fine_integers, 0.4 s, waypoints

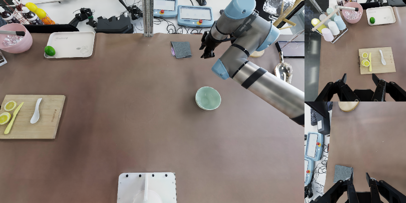R 734 -310 115, 25 1 -97, -96 -11 -25, 45. L 383 831 287, 14 1 -99, -7 -100 -2, 87. Camera 227 -18 689, 35 -1 -94, -1 -100 1
73405,-31041,11489,-22080,19662,-2661,4541,38261,83097,28676,-31185,1177,-2230,8711

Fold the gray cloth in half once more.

79200,-22406,6326,-20975,20644,-2631,4419,38262,83096,28677,-31185,1177,-2231,8710
